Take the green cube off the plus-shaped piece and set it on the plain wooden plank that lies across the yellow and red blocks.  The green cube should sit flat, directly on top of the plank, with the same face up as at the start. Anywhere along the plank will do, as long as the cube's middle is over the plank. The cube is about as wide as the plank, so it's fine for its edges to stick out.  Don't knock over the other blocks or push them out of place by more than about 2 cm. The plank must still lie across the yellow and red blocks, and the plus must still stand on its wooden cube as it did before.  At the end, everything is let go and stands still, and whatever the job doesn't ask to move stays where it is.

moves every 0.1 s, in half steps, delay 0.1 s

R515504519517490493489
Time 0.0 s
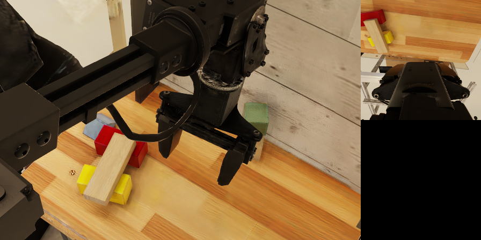C555 R505618323483595475411496545052

R527504538535478489489
R543506560541474485493
R554508574541474485500
R560516579541474487500
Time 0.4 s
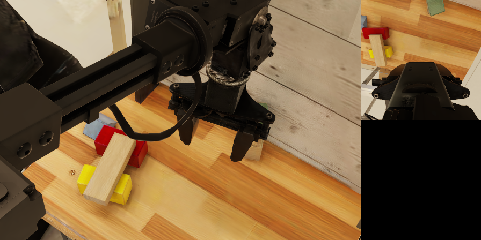C555 R510619332494600494404496529041

R562524579539476487500
R548534556539478487500
R531540537539476487500
R513540513523488494500
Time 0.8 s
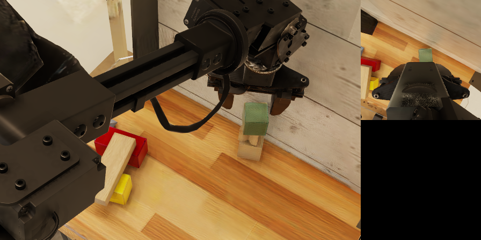C555 R520624347502596528400501506041

R504540502
R502516502
R506494498
R506488500
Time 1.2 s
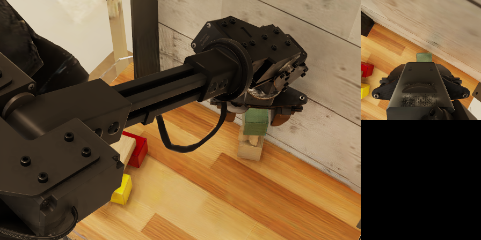C555 R520629347502596529400500507041

R504490500
R504492500
R504492500
R504492500
R504492500
R504492500
R502496500
R502494502
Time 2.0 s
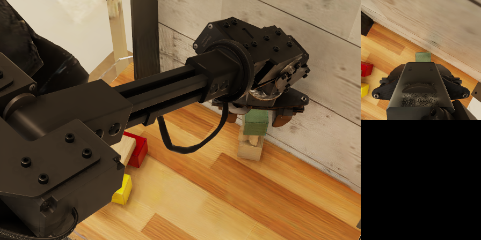C555 R520629347502596529400500506041

R502494502
R502496500
R502496500
R502494500
R502494502
R502494502
R502496500
R502496500
R502494500
R505504508
R509514513500496498500
R507522513500494500500
R503530508502494500500
R501534508
R500538504
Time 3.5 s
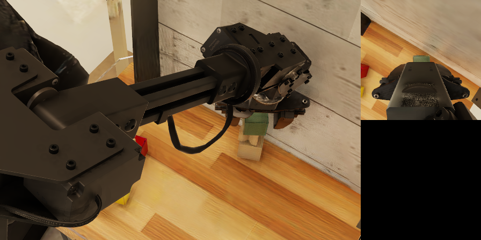C555 R522633349502595530400501503041

R500520502500500500460
R500500500500500500460
R500492502500498500473
R500492502500498500473
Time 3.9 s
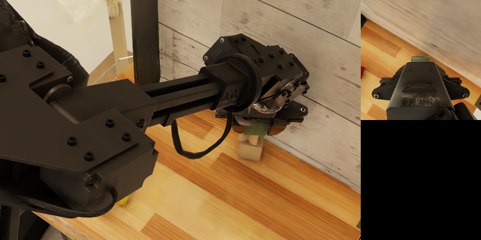C555 R522637349501595530400500504027

R502494502502500498473
R500496502
R500496502
R502496502
R500496502
R500496502
R500496502
R500496502
R500494502
hold
R498474502
R496452500
R451450488500506500490
R411456483500516498490
R379472476500514496490
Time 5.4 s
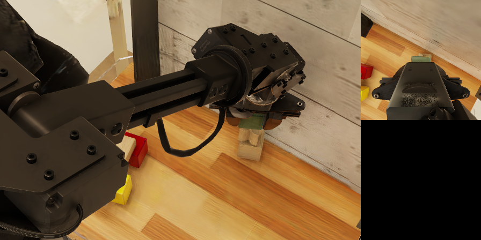C555 R517631346502596529401498511027

R369480482504512494490
R369492480504510496490
R373502480502510496490
R399516486502510496490
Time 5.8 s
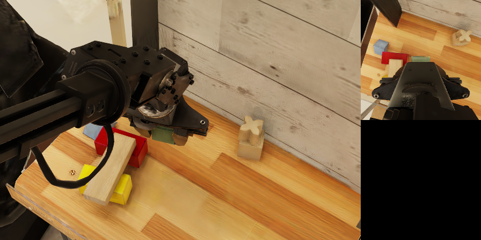C555 R493630341506596527403499526027

R424526492504508496490
R458532497
R480534502
R496516504
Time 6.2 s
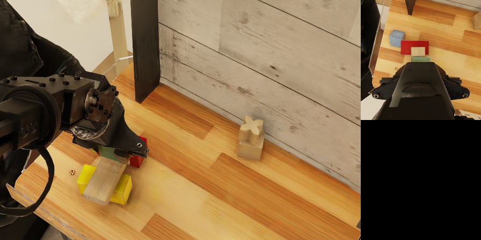C555 R481635339510595529405500533027

R498502500
R498496500
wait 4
R498506502
R494512504
